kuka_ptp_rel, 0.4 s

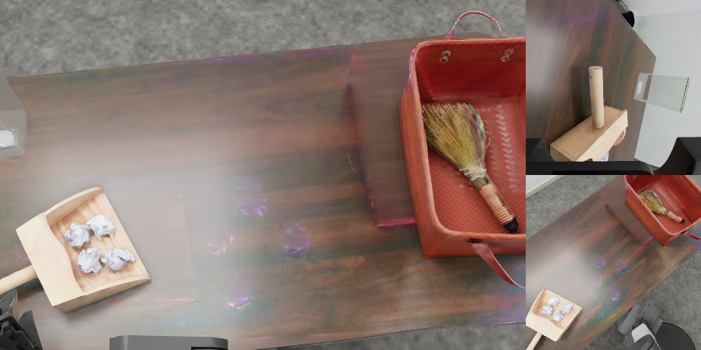R joints 68 96 58 -20 49 -40, 260 258 122, 83 4 -56, 56 4 83, 44. Camera -55 8 1050, 36 -16 -92, -41 -91 0

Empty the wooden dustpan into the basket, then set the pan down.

PTP_REL {A1 -4.37, A2 6.69, A3 -2.30, A4 13.00, A5 -2.38, A6 -5.41}
GRIP(48.3)
